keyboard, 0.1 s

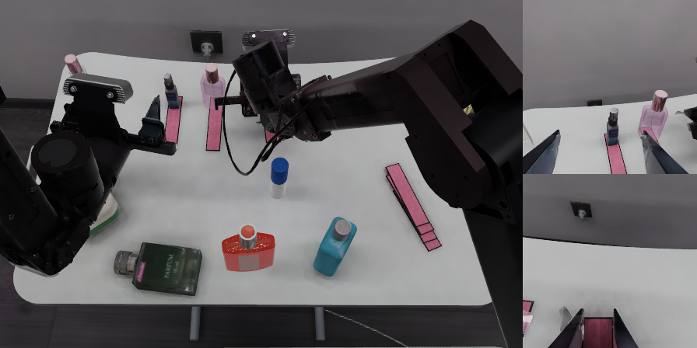R 14 646 489, -7 68 73, 100 1 10, 22. L -178 555 402, 20 17 96, 98 -1 -21, 65. Camera 691, 1 89 45, 100 -1 0

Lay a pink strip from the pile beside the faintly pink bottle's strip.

R> a2 f2 x6
